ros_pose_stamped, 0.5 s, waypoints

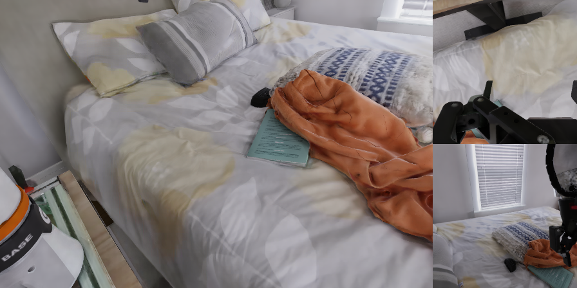R 405 175 414, -30 -12 -95, 18 97 -18, 88. Camera 128 -383 489, 46 65 -61, 76 -64 -12
pose: {position: {x: 0.4048, y: 0.1754, z: 0.4144}, orientation: {x: -0.101, y: -0.982, z: 0.075, w: 0.143}}
gripper: {position: 0.0876}

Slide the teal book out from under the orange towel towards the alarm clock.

pose: {position: {x: 0.4511, y: 0.1571, z: 0.3679}, orientation: {x: -0.094, y: -0.989, z: 0.054, w: 0.101}}
gripper: {position: 0.0884}
